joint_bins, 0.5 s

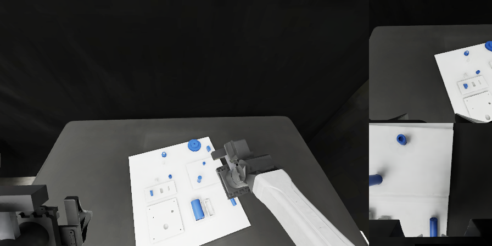R joints 9 122 99 -55 0 -7, 412 -192 50, 21 3 -98, 27 -96 3, 29. L joints -1 72 72 -40 0 1, 341 243 228, 76 -2 -65, -3 -100 0, 74. Camera 269 -7 642, 63 -4 -77, -6 -100 1

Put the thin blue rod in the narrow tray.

127 128 126 130 128 127 99 128 128 128 128 128 128 254
